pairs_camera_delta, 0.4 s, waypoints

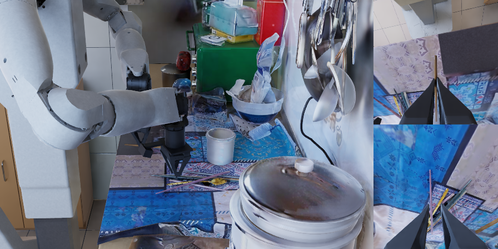R -32 136 1488, 1 91 42, -40 -39 83, 24. L -150 62 1675, -1 91 41, 15 -41 90, 5. Camera 809, 0 -91 -42

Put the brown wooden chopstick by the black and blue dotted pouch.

R: position x=-2 y=+10 z=+2 rotation rx=-0.3 ry=-0.1 rz=+0.7 grip=-1 | L: position x=+11 y=-40 z=+86 rotation rx=+0.5 ry=-3.8 rz=-2.2 grip=-5
